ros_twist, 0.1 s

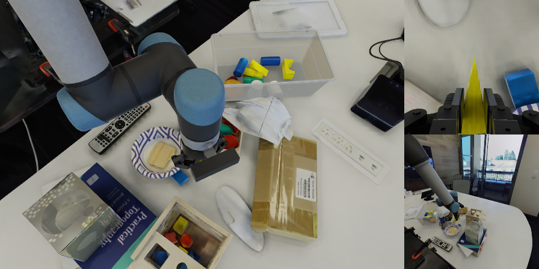R 564 -21 72, 0 0 -100, -38 -92 0, 17. Camera 716 -191 670, -30 34 -89, 74 67 1

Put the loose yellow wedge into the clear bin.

twist: {linear: {x: -0.002, y: 0.005, z: 0.062}, angular: {x: 0.00, y: 0.00, z: 0.00}}
gripper: {position: 0.000}
